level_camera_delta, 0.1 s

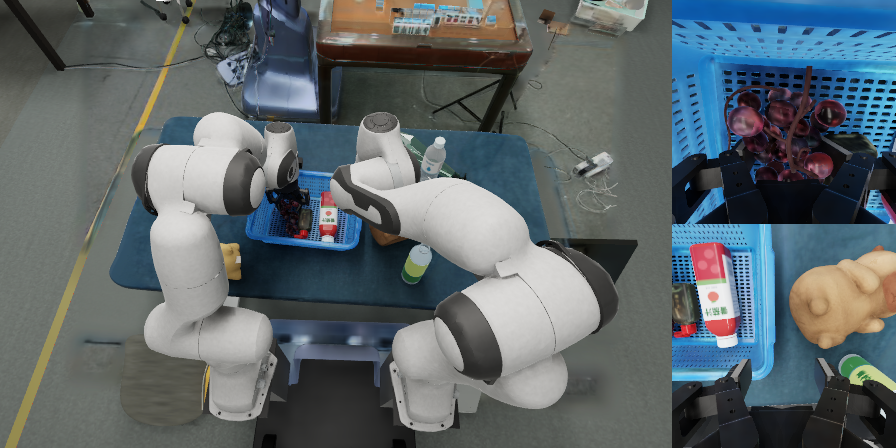R 88 903 547, 0 100 0, 99 0 -11, 56. L -157 1103 663, -1 98 -18, 100 0 -6, 49. Camera 1136, 0 88 48, 100 0 0

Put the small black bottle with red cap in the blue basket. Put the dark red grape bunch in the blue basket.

R500500500500500500501 L501506500500500500462
